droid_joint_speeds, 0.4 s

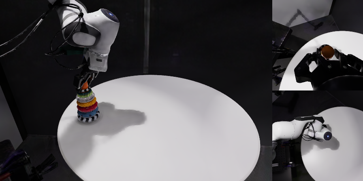R joints 11 17 0 -124 39 129 52, 501 193 167, -18 46 -87, 93 36 -1, 60. Camera 184 -485 537, 60 64 -48, 72 -69 -1

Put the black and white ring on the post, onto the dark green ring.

[0.00, 0.00, 0.00, 0.00, 0.00, 0.00, 0.00, 0.55]
